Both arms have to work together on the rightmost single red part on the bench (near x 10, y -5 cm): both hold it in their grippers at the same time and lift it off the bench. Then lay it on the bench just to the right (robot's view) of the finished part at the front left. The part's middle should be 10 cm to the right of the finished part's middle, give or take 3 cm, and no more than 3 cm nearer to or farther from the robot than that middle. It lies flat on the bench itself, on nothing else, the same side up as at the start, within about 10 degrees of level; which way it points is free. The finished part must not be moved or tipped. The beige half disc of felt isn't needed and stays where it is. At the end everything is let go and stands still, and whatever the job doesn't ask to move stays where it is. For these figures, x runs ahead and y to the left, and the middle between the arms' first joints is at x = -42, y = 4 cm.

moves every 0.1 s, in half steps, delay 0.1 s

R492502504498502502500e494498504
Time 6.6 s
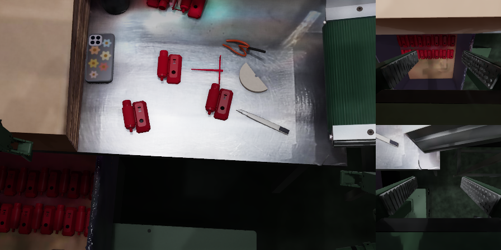C570 R606763312502595531600500494087e610751263 L390764326502600498600498493087e365739294

R469508518492506504500e481496519
R442516536486512507500e466490536
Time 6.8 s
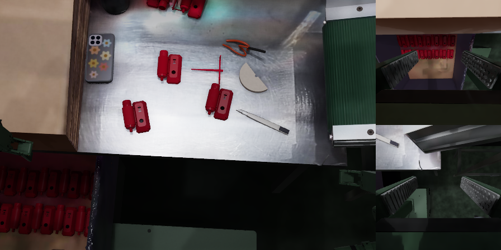C570 R605764313501596530600501492087e609751265 L390764326502600498600498493087e365739294

R423518545484518505500e453484545
R411516545482520503500e445478551
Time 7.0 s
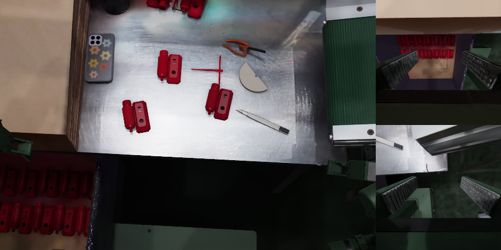C570 R600765316500597526599503488087e606750267 L390764326502600498600498493087e365739294

R406512544482522499500e441472554
R412506539486522495500e441468552
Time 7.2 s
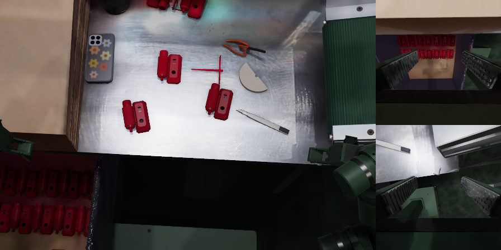C570 R587768322502599517597502477087e598747274 L390764326502600498600498493087e365739294

R426502533490520493500e446470541
R443500523492516492500e458474531
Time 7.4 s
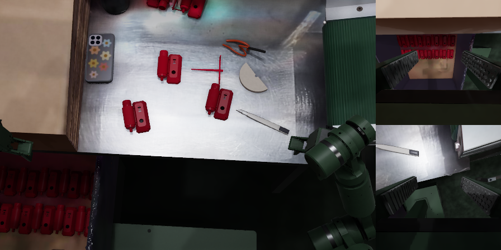C570 R578768327505599511595499469087e592743280 L390764326502600498600498493087e365739294

R467500512496508494500e475484520
R488500505e492494506
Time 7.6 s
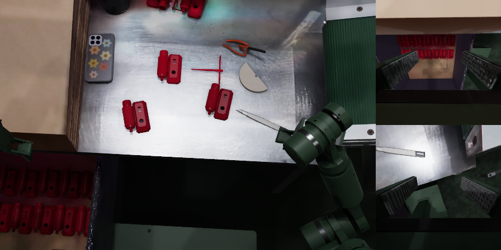C570 R573768329508599508593495464087e588741283 L390764326502600498600498493087e365739294

hold
hold
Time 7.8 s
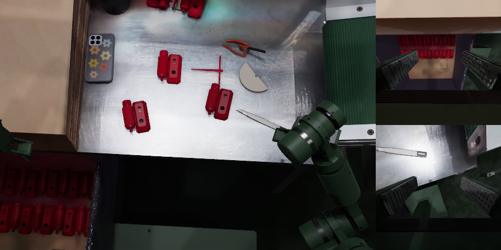C570 R572768329509599508593494464087e587740283 L390764326502600498600498493087e365739294

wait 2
R494500504e498498502
R477502521502498500500e492494506
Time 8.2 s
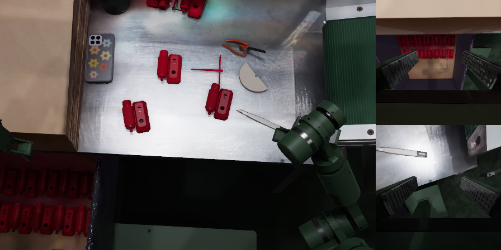C570 R572768329509599508593494464087e587740283 L390764326502600498600498493087e365739294

R455506543504496502500e483486513
R436510560506494502500e475480520
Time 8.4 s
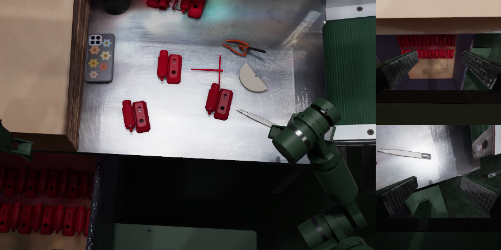C570 R568769333508599509593495465087e586739285 L390764326502600498600498493087e365739294

R422510571508494502500e469474524
R415512577510494499500e466468526
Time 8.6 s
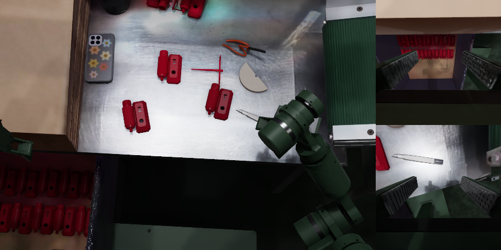C570 R560770340507599512594497467087e583737287 L390764326502600498600498493087e365739294

R411514582510492499500e462464526
R413514583512492499500e459460524
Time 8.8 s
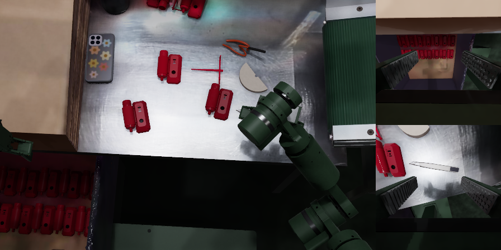C570 R550772349507598517595498469087e579733289 L390764326502600498600498493087e365739294

R419514581514494497500e459460523
R426512577514494497500e459460521
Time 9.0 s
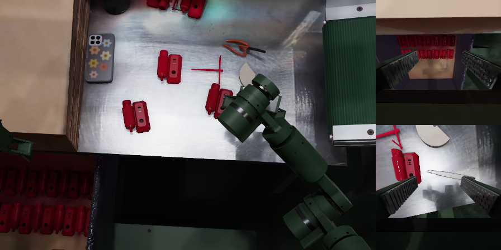C570 R540773359507597522596500472087e575729292 L390764326502600498600498493087e365739294

R438508572514494497500e463460516
R452506563512496495500e467464514
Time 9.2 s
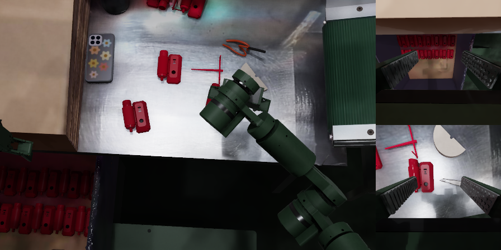C570 R534775365507596526596500474087e572726293 L390764326502600498600498493087e365739294

R463504552510498495500e473468510
R474502540508498498500e480478505
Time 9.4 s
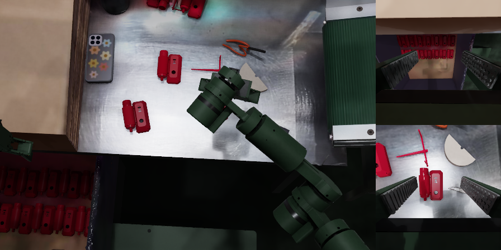C570 R527776374508595532597500475087e567721295 L390764326502600498600498493087e365739294

R487500523e490490503
R496500506e498498500
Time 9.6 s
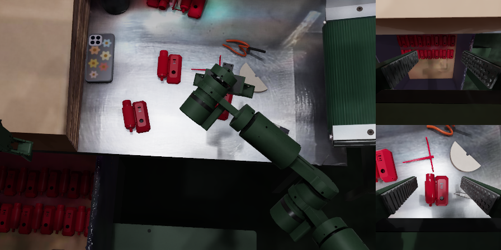C570 R525776378509594534597500476087e565719296 L390764326502600498600498493087e365739294

hold
hold
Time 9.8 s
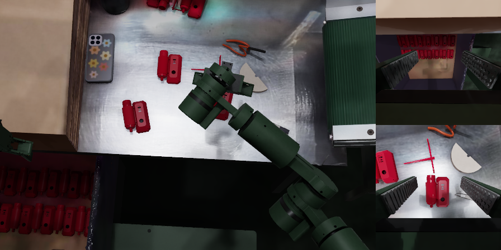C570 R525776378509594534597500476087e565718296 L390764326502600498600498493087e365739294

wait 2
R500508500
R498518498
R498520498
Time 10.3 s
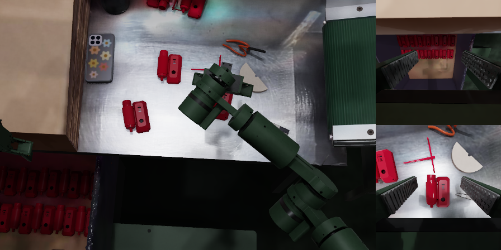C570 R524777378508594534597500476087e565718296 L390764326502600498600498493087e365739294

R500516498498500500500
R500514498
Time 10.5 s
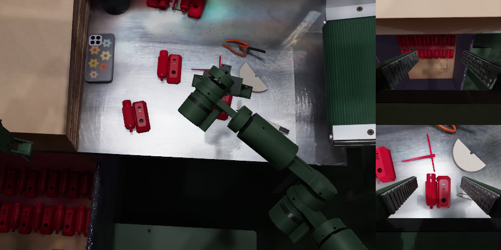C570 R524779378509594534597500476087e565719295 L390764326502600498600498493087e365739294

R498514500498500500500
R500512500
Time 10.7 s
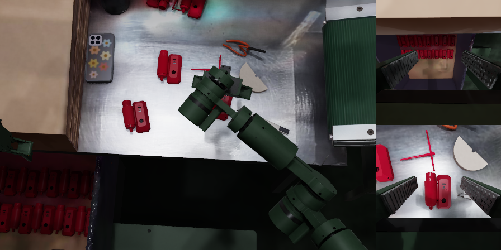C570 R524781378508594533597500476087e564719295 L390764326502600498600498493087e365739294

R500510500
R500510498498500502500
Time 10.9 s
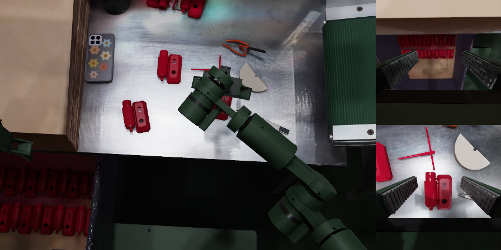C570 R524782378508594533597500476087e564719295 L390764326502600498600498493087e365739294

R500508498
R500508500
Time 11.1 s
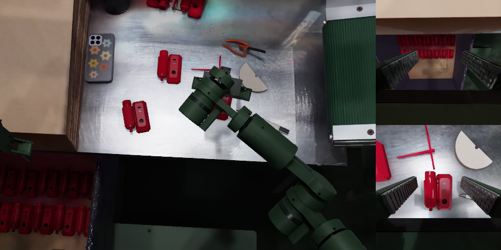C570 R524783378508594532597500476087e564720295 L390764326502600498600498493087e365739294

R500508500
R500506500
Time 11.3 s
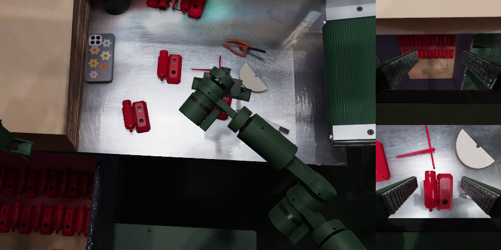C570 R524784378507595532597500476087e565720295 L390764326502600498600498493087e365739294

R500506500498500500500
R500506498
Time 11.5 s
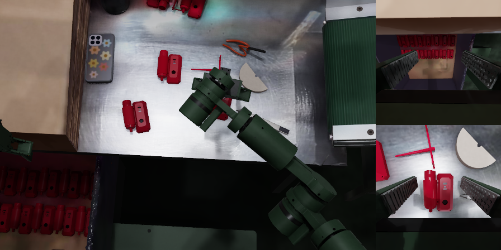C570 R524784378507595531597500476087e564720295 L390764326502600498600498493087e365739294

R500504500
R500504500
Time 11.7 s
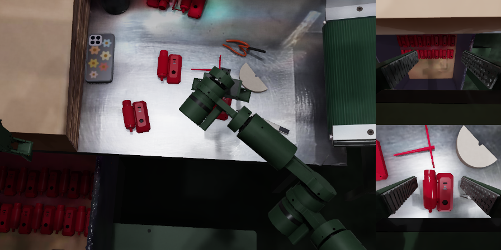C570 R524785377507595531597500476087e564720295 L390764326502600498600498493087e365739294

R500504500
R498504500
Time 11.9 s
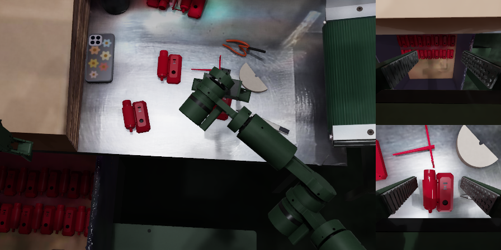C570 R524785377507595531597500476087e564720295 L390764326502600498600498493087e365739294

R500504500
R500506500e506494506
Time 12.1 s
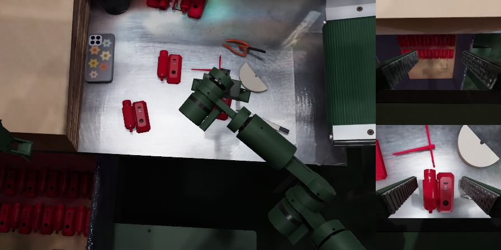C570 R524786377507595531597500476087e564720295 L390764326502600498600498493087e365739294

R500506500498498500500e506494506
R502502500
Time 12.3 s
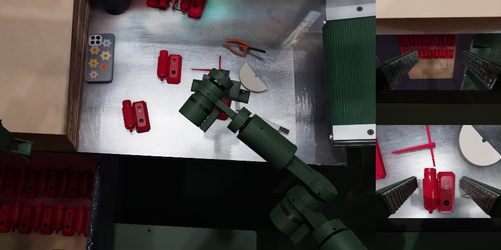C570 R524787377507595531597500476087e565720295 L390764326502600498600498493087e365739294

R500504500
R500504500
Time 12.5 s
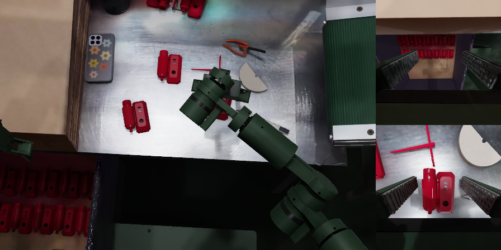C570 R524787377507595530597500477087e565720295 L390764326502600498600498493087e365739294

hold
hold
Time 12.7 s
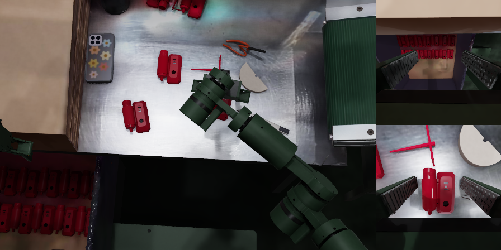C570 R524787377507595530597500477087e565720295 L390764326502600498600498493087e365739294

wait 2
R500500500500500500495
R500500500500500500495
R500500500500500500495
